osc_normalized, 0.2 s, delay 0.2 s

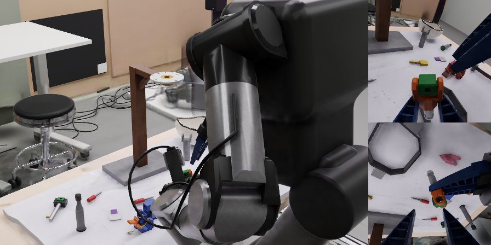R 243 36 167, 27 31 -91, -41 89 19, 38. L 240 66 108, 64 -74 -21, -66 -67 34, 22. Camera -554 884 768, 65 -65 -40, -71 -70 0

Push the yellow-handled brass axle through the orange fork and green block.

[0.016, -0.062, 0.010, 0.058, 0.095, -0.200, 0.25, 0.000, 0.000, 0.000, 0.000, 0.000, 0.000, 1.00]
